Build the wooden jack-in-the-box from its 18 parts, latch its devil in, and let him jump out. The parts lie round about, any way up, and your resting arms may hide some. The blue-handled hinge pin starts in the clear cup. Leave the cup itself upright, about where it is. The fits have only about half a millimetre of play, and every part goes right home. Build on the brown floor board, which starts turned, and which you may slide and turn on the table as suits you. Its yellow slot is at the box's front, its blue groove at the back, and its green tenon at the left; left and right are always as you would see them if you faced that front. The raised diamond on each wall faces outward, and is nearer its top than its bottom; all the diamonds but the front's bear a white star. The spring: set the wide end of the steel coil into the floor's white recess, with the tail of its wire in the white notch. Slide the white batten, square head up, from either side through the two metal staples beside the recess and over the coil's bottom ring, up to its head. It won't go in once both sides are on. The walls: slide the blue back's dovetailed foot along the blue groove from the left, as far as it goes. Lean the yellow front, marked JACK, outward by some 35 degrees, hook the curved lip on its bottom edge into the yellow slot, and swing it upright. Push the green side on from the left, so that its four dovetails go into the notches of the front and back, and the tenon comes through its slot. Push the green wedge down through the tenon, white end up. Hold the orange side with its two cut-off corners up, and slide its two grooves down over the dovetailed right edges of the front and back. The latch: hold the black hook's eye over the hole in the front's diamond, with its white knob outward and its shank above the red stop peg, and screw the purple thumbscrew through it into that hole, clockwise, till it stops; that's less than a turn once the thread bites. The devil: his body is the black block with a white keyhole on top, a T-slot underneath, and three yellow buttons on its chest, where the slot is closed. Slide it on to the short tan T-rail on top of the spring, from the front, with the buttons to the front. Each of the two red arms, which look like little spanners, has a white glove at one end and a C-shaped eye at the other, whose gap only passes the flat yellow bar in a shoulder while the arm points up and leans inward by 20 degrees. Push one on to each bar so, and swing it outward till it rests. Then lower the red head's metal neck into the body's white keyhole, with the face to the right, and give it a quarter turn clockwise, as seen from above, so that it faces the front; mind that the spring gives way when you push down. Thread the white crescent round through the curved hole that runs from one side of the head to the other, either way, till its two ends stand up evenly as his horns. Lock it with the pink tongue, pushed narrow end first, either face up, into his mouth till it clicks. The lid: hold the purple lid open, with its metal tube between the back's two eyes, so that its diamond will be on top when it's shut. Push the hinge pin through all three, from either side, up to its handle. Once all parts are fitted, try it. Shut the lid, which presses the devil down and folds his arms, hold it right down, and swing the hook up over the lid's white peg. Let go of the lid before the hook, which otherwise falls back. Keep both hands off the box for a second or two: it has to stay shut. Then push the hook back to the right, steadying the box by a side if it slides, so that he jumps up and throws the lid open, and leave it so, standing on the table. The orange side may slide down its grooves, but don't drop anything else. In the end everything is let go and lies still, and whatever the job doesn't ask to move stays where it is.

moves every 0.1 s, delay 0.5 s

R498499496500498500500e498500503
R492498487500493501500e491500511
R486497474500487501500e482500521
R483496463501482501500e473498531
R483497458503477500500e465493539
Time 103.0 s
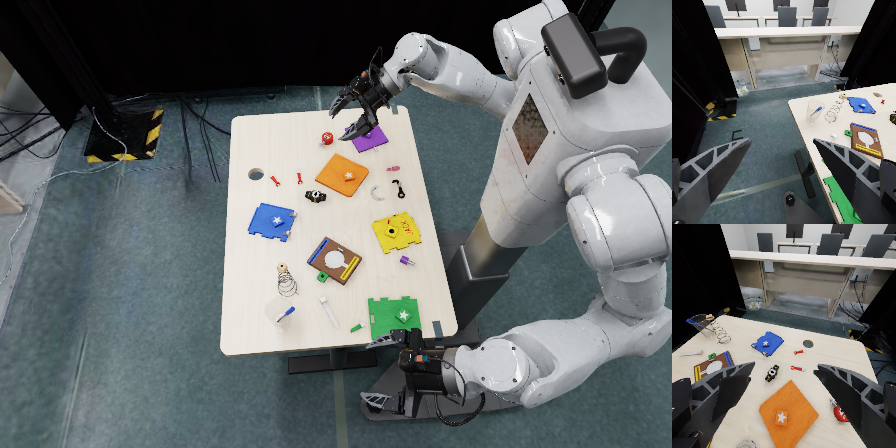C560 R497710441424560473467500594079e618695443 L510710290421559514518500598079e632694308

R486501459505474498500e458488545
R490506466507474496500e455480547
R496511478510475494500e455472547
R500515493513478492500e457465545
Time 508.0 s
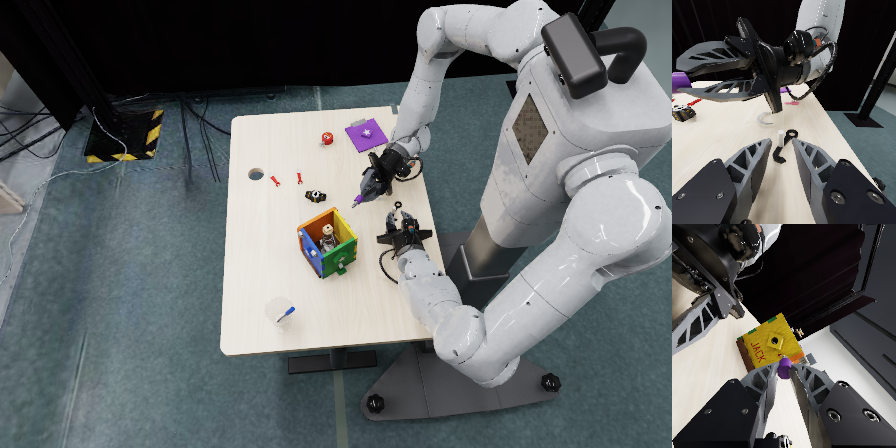C560 R513743409442500419459414529018e564667480 L540761409490532594599499511025e555681294

L500501504
L500501504
L499501505
L500501506
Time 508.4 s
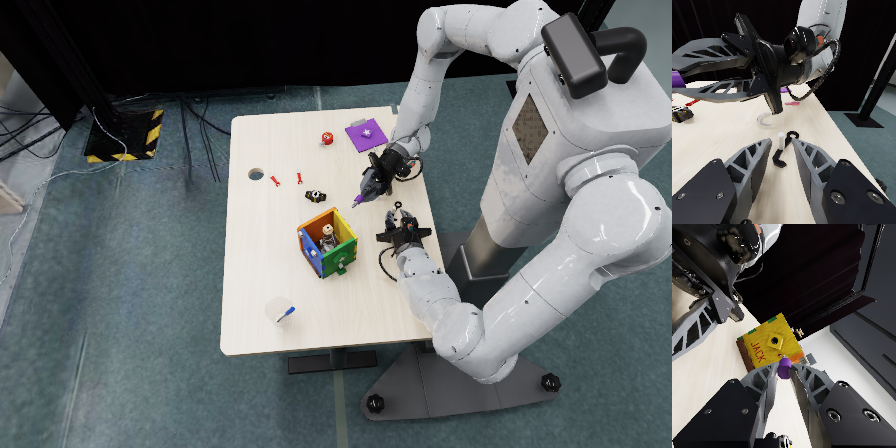C560 R513743409442500419459414529018e564667480 L540761410490532594599499511025e555682295

L500501503
hold
hold
hold
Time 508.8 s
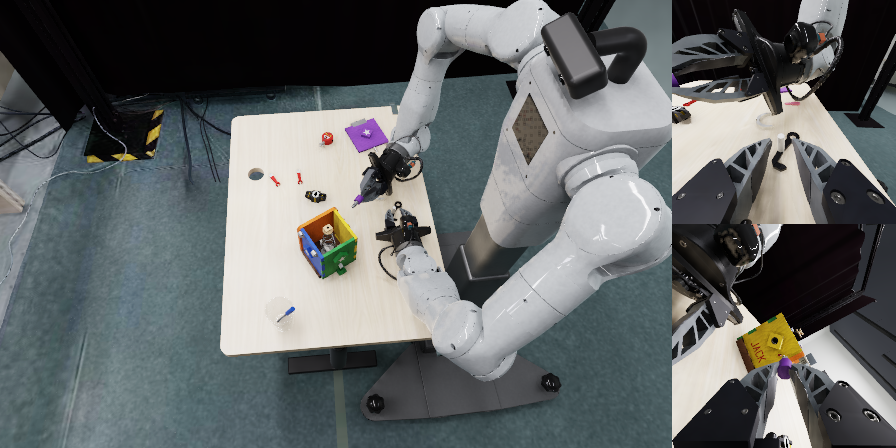C560 R513743409442500419459414529018e564667480 L539762412490532594599499511025e555682296

hold
hold
hold
hold
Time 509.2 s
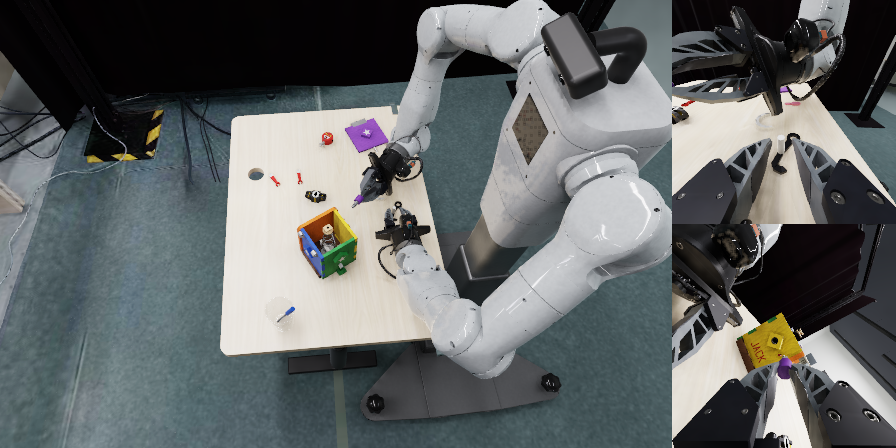C560 R513743409442500419459414529018e564667480 L539762413490532594599499511025e555683297

hold
L500500500501500500474
L500500500500500500474
L500500500500500500487
L500500500500500500492
L500501500500500500492
L501501500500500500492
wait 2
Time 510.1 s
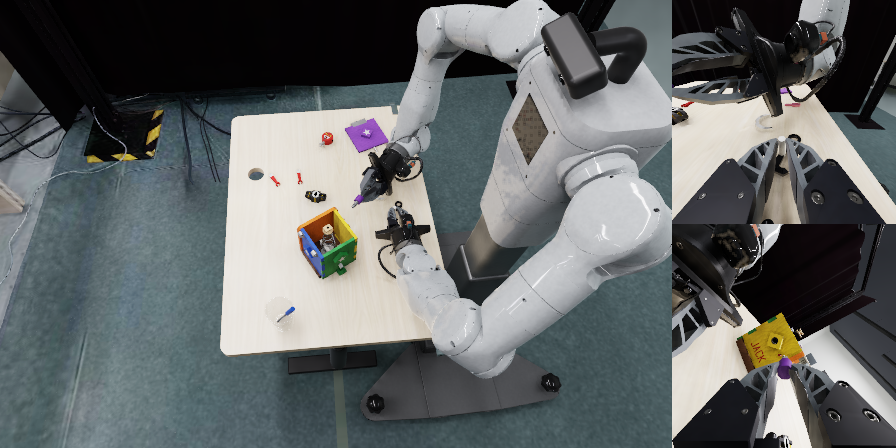C560 R513743409442500419459414529018e564667480 L539762413490532594599499511009e555683297

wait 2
L500496499
L500492499
L499484500
L499478500
L498479500
L498484500
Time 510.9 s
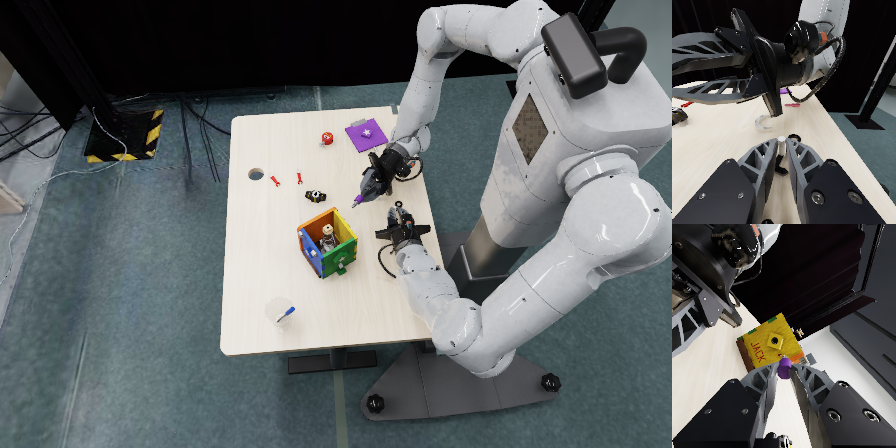C560 R513743409442500419459414529018e564667480 L540762413490531594599498511009e555683297

L498492500
L498497500
hold
hold
